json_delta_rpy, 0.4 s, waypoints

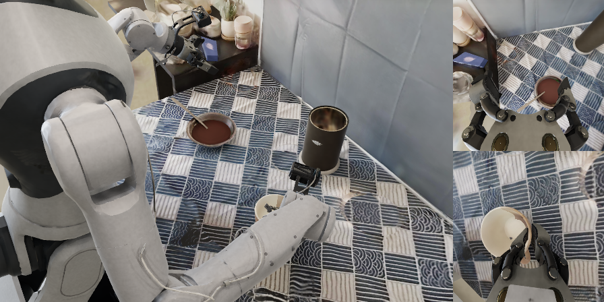R 408 -246 56, 35 48 -80, 66 -74 -15, 5. L 454 253 219, 79 -10 -60, -14 -99 -2, 121. Camera -67 -713 938, 36 61 -71, 86 -52 0

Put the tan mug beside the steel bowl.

{"right": {"position": {"x": -1.5, "y": 7.4, "z": 16.9}, "grip": 0.00}}
